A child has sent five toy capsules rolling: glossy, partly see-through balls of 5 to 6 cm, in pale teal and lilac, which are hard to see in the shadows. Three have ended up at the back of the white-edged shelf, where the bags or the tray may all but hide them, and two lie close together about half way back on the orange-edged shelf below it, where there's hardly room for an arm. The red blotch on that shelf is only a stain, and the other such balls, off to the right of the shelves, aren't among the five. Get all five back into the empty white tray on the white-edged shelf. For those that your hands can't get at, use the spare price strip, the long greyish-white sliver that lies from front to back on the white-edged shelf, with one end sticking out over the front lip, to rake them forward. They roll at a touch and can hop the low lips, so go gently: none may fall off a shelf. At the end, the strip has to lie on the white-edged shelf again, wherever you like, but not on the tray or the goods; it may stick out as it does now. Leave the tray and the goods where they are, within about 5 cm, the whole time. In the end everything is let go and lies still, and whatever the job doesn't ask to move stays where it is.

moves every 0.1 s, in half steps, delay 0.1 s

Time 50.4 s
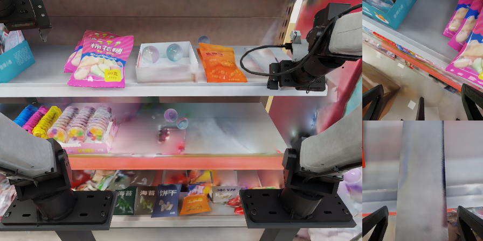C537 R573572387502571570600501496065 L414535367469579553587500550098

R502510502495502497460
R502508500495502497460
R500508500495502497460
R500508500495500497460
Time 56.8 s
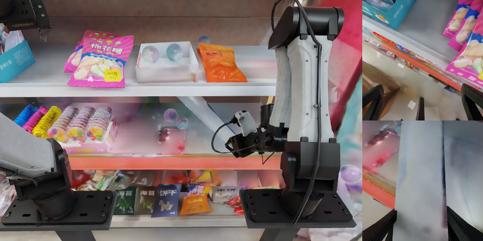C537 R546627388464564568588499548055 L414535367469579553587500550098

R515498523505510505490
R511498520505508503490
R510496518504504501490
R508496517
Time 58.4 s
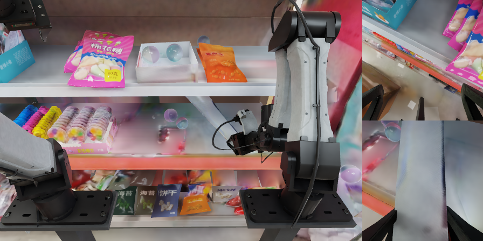C537 R548630393467564569590501543055 L414535367469579553587500550098

R477564527484500491490
R485558526486502491490
R491550523488504490490
R488530511492502493490
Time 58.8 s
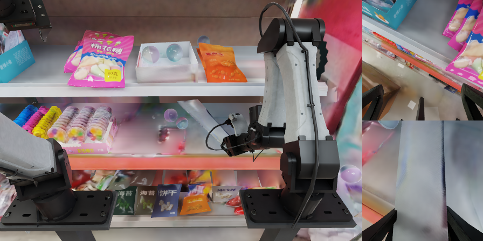C537 R545638397467570563590502544055 L414535367469579553587500550098

R484518500497498495490
R479512490497496497490
R477510487497494497490
R475508487497494497490
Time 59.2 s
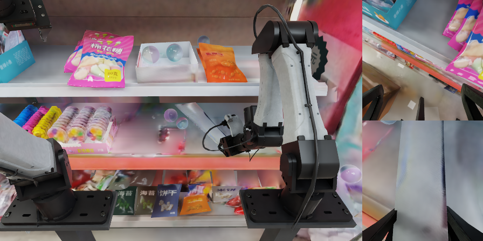C537 R542640398467572561589501546055 L414535367469579553587500550098

R475508487499494496490
R475508487499494496490
R477508487498494498490
R477508487498494498490
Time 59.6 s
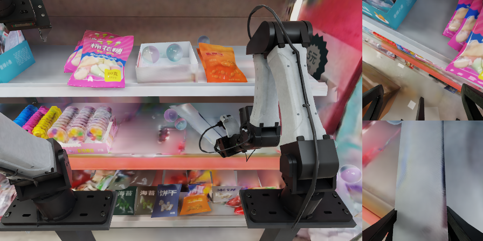C537 R538640397465572560587501549055 L414535367469579553587500550098

R477506487498494498490
R474506485500492498490
R474506485500492498490
R474506485499492496490
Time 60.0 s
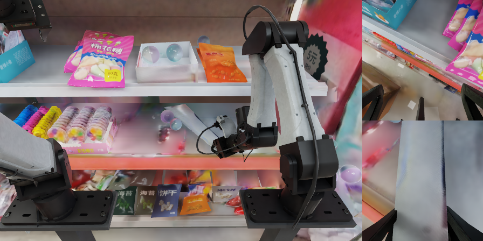C537 R535640397463572559585501552055 L414535367469579553587500550098

R474508483497492497490
R474508485499494496490
R477508487500494498490
R477508487498494498490
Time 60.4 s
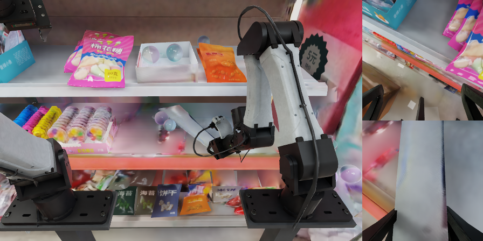C537 R532640396461572557583501555055 L414535367469579553587500550098

R477506487498494498490
R473506488500492498490
R473504489500492498490
R473506489500492498490
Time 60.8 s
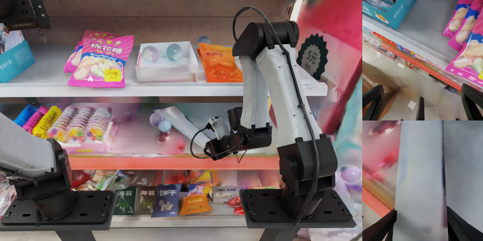C537 R528640394458572556581501559055 L414535367469579553587500550098

R474506491499492496490
R473506489499492496490
R475504489499494496490
R476502491500494498490
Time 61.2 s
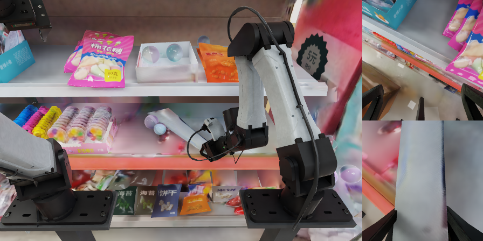C537 R524641393456572554579501562055 L414535367469579553587500550098

R476502493500494498490
R474500495502494498490
R472500496502492498490
R472500494502492498490
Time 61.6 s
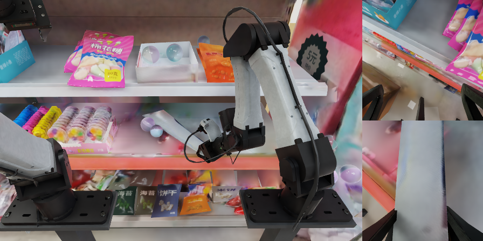C537 R521641392454573551576502565055 L414535367469579553587500550098

R472498496502492500490
R472498496504492499490
R472498496502492500490
R472498494502492498490
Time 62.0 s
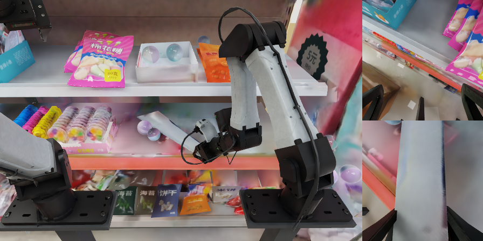C537 R517641391452572550573501568055 L414535367469579553587500550098

R472498494502492498490
R472496496504494499490
R475494497504494499490
R480494500
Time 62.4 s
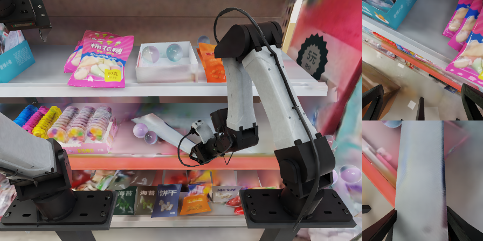C537 R514641389451573547571502571055 L414535367469579553587500550098

R482494502
R506480501507498503490
R528466498510500506490
R549450481512500508490
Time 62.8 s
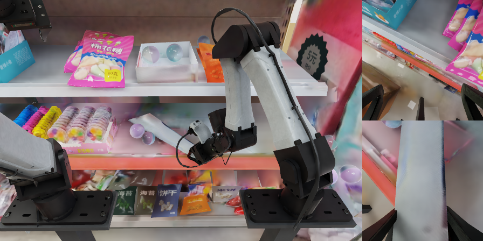C537 R513641389450572548570502571055 L414535367469579553587500550098

R559440471514498509490
R562430454517494511490
R563426443517492513490
R537446455512490510490
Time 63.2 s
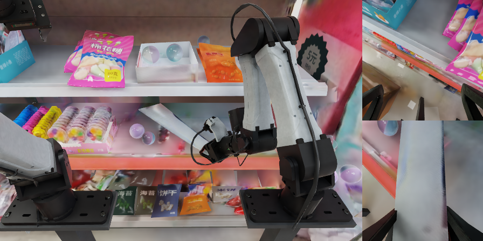C537 R525633386448566555573501568055 L414535367469579553587500550098

R509468474508488507490
R489480488507488505490
R490482492507492503490
R494484493506494501490
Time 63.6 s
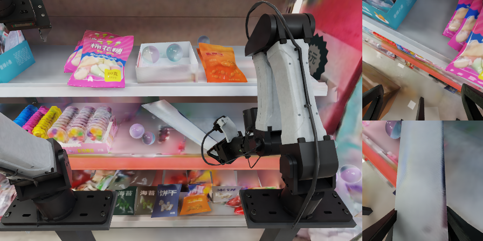C537 R529629382445562555572502570055 L414535367469579553587500550098

R496488493504496499490
R497488495
R496492499
R498496498
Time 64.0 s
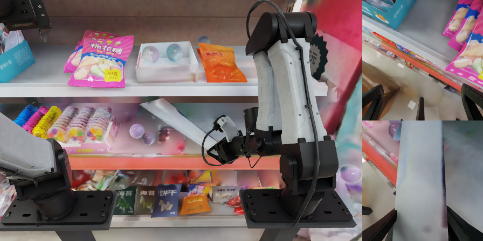C537 R528627381444562555571501571055 L414535367469579553587500550098

hold
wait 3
R495490487503486495490
R490478473506472489490
R486468466511460485490
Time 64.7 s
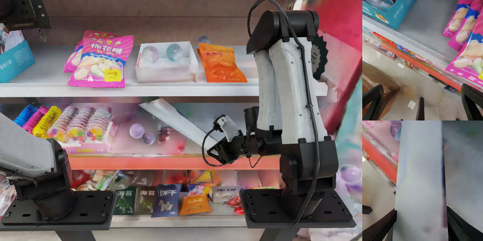C537 R528627380444563553569500573055 L414535367469579553587500550098

R483460469517454486490
R481460469522452487490
R481458467524450487490
R480460463524450489490
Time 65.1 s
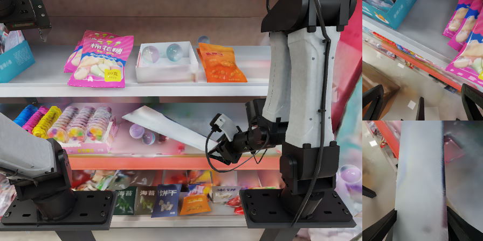C537 R526621373438566542551493586055 L414535367469579553587500550098

R479458468527450490490
R478458466527450492490
R478458464527450494490
R478448464531450499490
